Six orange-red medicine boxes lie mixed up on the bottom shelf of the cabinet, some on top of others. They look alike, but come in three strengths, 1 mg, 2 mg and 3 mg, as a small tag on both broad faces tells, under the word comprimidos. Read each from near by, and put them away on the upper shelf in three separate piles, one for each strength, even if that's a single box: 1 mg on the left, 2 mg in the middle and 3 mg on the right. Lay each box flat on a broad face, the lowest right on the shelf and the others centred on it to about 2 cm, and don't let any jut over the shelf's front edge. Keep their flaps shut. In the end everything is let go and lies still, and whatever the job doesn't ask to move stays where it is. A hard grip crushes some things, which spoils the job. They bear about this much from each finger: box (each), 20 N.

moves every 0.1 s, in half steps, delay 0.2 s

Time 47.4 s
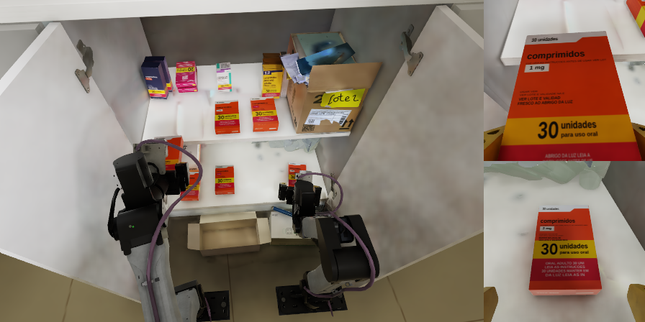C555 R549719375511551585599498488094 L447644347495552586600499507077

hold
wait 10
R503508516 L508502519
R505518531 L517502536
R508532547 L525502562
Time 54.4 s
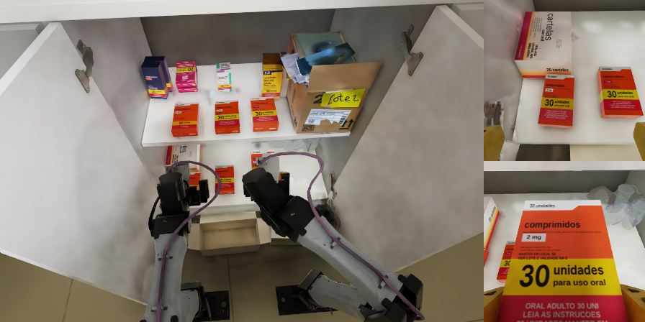C555 R511664354497551586600497505072 L452687357492558581599498511093

R459434486 L492550519514504505500
R475450488504506500500 L493536515510504503500
R481452486502508500500 L492530521514504503500
R481450484502506498500 L494526528518504504500
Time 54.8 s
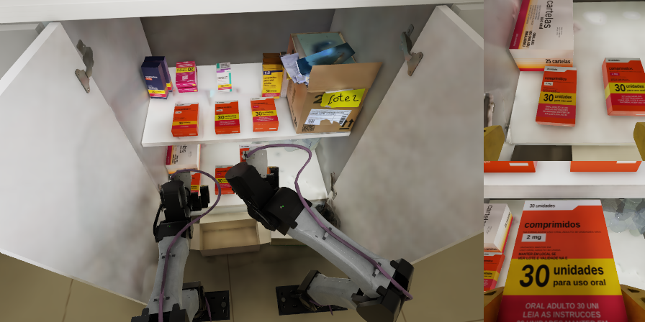C555 R502656354495551586600498507072 L451697358492558581599499511093

R461436487 L494544528516504505500
R477450488504504498500 L494530522512504505500
R487460487502506496500 L494516524516504505500
R495464488500508496500 L494504528520504506500
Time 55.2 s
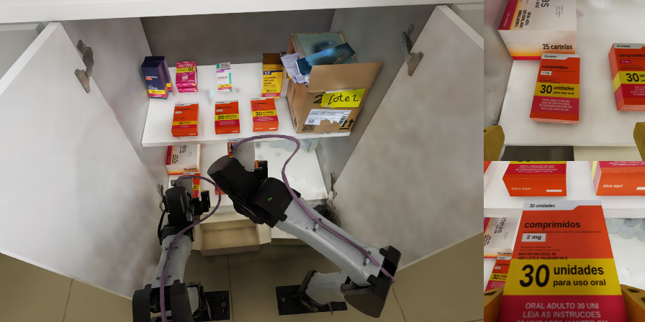C555 R494648353493551586600499509072 L451709359492558581599498511093

R487458487502506498500 L494512526516504503500
R487462487504506498500 L494516520512502503500
R497472488502506496500 L494504520514502503500
R507480489502506496500 L496490518514504503500
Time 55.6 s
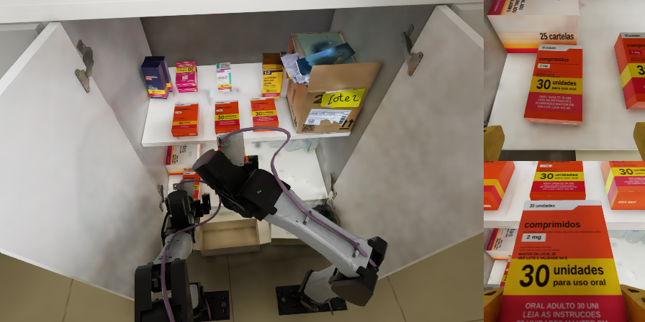C555 R489642353492551586600499509072 L450716361492557582599499511093

R511482491502508496500 L495490516512502503500
R511482489504506496500 L495490514510502503500
R505478490504506498500 L497498512508502503500
R503476490504506498500 L497504508506502503500
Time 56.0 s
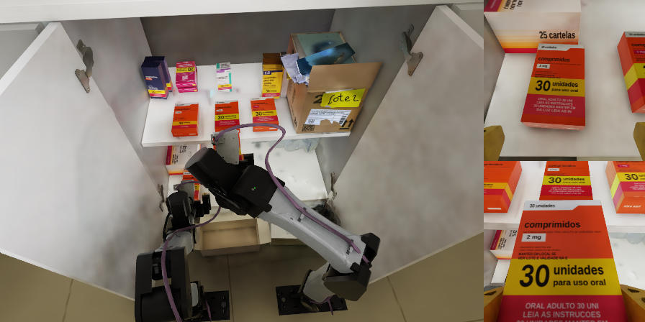C555 R486640352493552585599498510072 L450718363492555583599499510093

R503476492504506498500 L495504508506502503500
R505478490504506498500 L495502508508502503500
R511484491504506498500 L497496508508502503500
R515488491504506498500 L497490508508504503500
